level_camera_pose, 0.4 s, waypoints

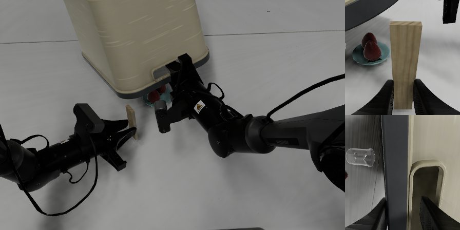R -2 535 436, -47 23 85, -11 -97 20, 31. L -104 617 338, 72 36 60, 65 -3 -76, 22. Camera 689, 0 86 52, 100 0 0
R499634359453523585489403520031 L474654334572536560565497424022

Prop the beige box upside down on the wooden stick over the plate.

L482657342572531562566499425011
